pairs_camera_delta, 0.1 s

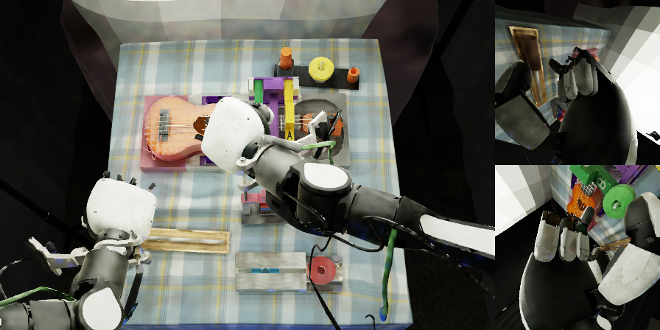R 16 -25 818, 2 33 94, 75 62 -23, 51, tips 40 113 72, 44 40 85, 26 79 3, 39 82 -12, 57 74 -22. L -198 109 850, 3 35 94, 10 -93 35, 33, tips 23 -102 81, 24 -46 86, 19 -76 14, 35 -76 4, 52 -75 -7. Camera 869, -3 -34 -94

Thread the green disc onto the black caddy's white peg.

R: position x=+3 y=+6 z=+16 rotation rx=-0.5 ry=+0.2 rz=-0.3 grip=+5 thumb thumb_x=+0 thumb_y=+0 thumb_z=+0 index index_x=+0 index_y=+0 index_z=+0 | L: position x=+0 y=+0 z=+0 grip=-3
